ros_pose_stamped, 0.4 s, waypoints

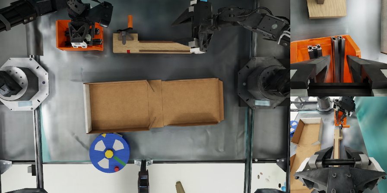R 161 -105 168, 0 78 -62, 100 0 0, 44. L 164 196 68, -36 -13 -93, -93 9 35, 27. Camera -22 5 864, -3 -1 -100, 0 -100 1
right_pose: {position: {x: 0.1613, y: -0.1049, z: 0.1683}, orientation: {x: -0.635, y: -0.639, z: -0.307, w: 0.308}}
right_gripper: {position: 0.0438}
left_pose: {position: {x: 0.1644, y: 0.1956, z: 0.0680}, orientation: {x: 0.670, y: -0.717, z: -0.077, w: 0.176}}
left_gripper: {position: 0.0266}

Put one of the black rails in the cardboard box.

right_gripper: {position: 0.0446}
left_pose: {position: {x: 0.1617, y: 0.1951, z: 0.0583}, orientation: {x: 0.669, y: -0.718, z: -0.078, w: 0.177}}
left_gripper: {position: 0.0276}
